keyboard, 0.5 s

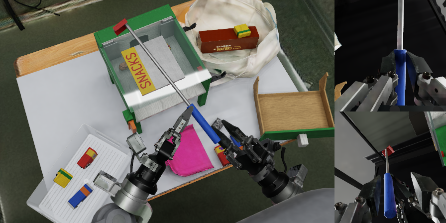R 118 746 273, -70 -35 63, -44 90 0, 43. L 48 697 294, 54 -29 79, 6 -92 -39, 16. Camera 979, 0 92 39, 100 0 0

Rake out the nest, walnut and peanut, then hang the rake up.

R> a6 r8 w1 k5 q7 j10 L> w1 x16
